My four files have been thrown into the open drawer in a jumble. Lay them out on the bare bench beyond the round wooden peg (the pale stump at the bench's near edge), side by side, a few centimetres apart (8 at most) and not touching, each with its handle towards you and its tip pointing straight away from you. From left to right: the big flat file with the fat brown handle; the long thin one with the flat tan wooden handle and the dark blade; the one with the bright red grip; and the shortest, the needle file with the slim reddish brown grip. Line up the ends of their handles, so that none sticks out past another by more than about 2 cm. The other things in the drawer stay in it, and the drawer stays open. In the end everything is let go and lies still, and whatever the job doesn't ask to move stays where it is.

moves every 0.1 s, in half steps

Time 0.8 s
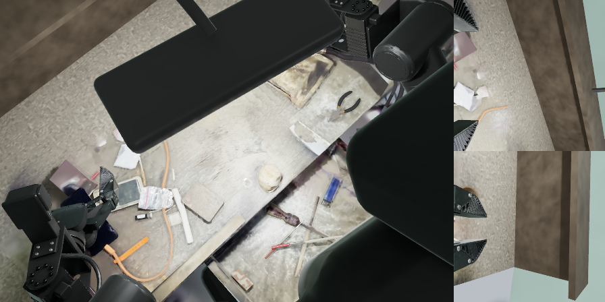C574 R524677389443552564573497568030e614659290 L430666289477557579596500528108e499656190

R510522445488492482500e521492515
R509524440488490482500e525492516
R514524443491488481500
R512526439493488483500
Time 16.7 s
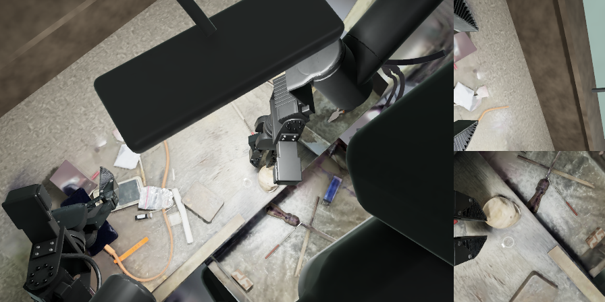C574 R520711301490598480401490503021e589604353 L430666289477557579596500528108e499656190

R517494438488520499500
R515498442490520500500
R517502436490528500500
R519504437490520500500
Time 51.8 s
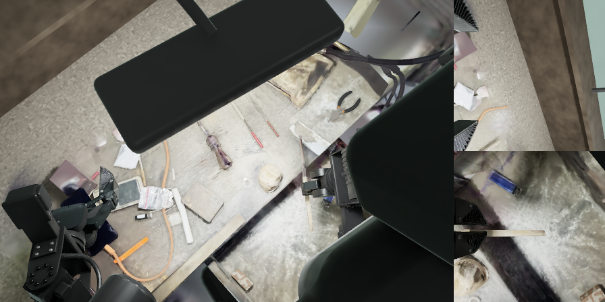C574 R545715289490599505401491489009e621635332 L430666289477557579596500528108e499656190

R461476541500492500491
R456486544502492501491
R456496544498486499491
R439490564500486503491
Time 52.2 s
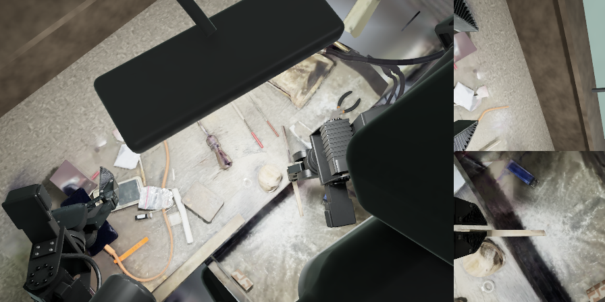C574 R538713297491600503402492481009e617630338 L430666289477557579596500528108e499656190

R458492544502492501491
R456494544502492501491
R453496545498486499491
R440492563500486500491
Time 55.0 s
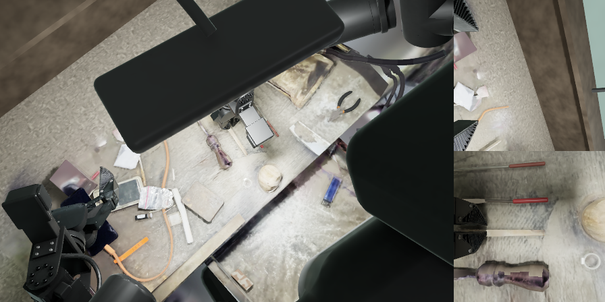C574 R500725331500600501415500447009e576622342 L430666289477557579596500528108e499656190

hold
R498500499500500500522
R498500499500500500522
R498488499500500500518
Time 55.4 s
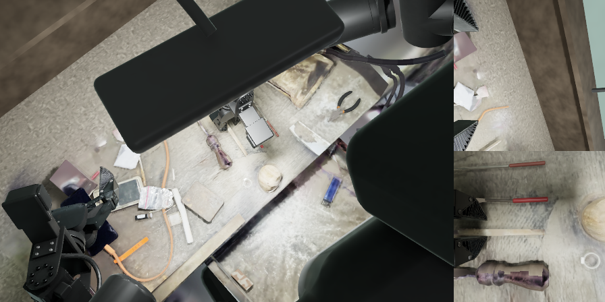C574 R500724331500600501415500447025e576622343 L430666289477557579596500528108e499656190

R500474500500500500507
R500450503
R501432508
R506412512
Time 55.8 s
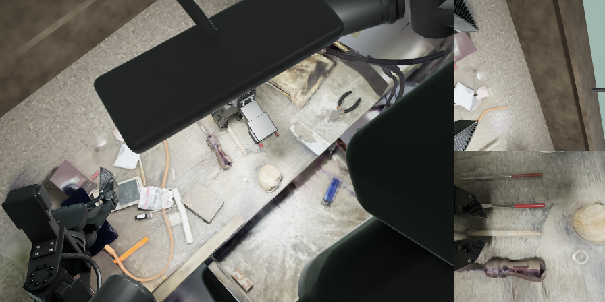C574 R502714330500600500415501447029e580618345 L430666289477557579596500528108e499656190

R513398517
R518402523
R524410525
R520434520
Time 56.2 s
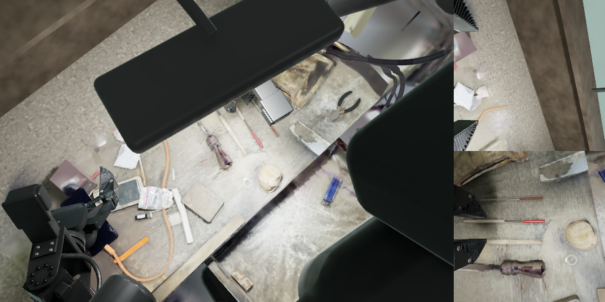C574 R506696334500600500415500447029e587611350 L430666289477557579596500528108e499656190

R511452515
R507476507
R501490506
hold
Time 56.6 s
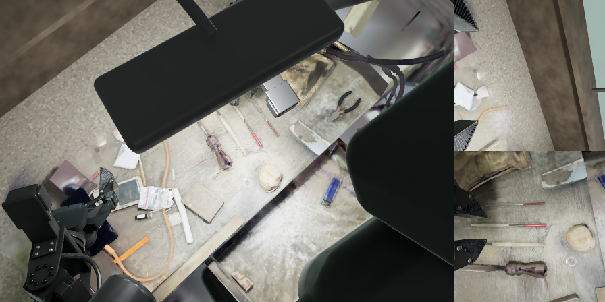C574 R507692335499600501415500447029e589609351 L430666289477557579596500528108e499656190

hold
hold
hold
hold
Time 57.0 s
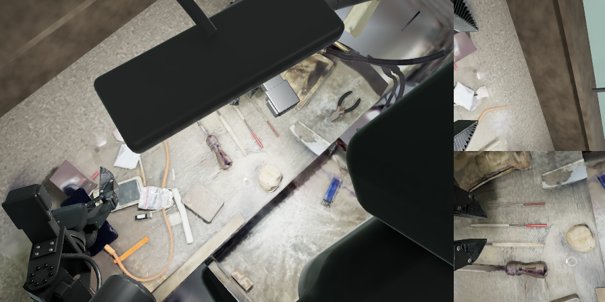C574 R507692335500600501415500447029e589609351 L430666289477557579596500528108e499656190

hold
hold
hold
hold
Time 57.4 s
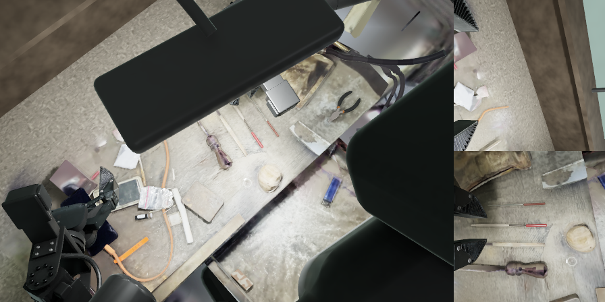C574 R507692335500600501415500447029e589609351 L430666289477557579596500528108e499656190

hold
hold
hold
hold
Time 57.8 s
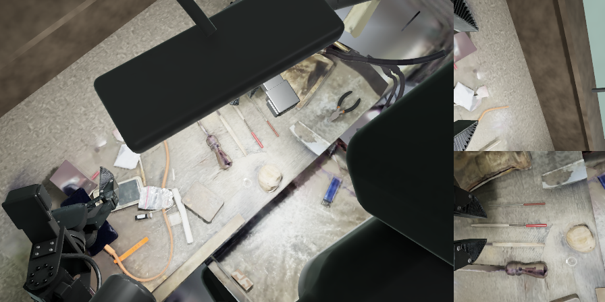C574 R507692335500600501415500447029e589609351 L430666289477557579596500528108e499656190

done
